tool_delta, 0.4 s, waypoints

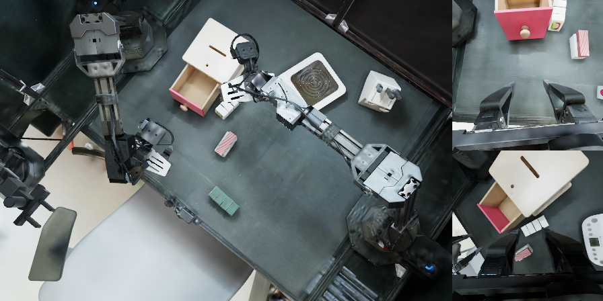R 20 1083 335, -37 88 29, 91 29 30, 42. L -190 1145 198, 30 80 52, 85 3 -53, 56. Camera 1218, 0 99 15, 100 0 0

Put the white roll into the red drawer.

R439479485482520550501 L489499481499499499501
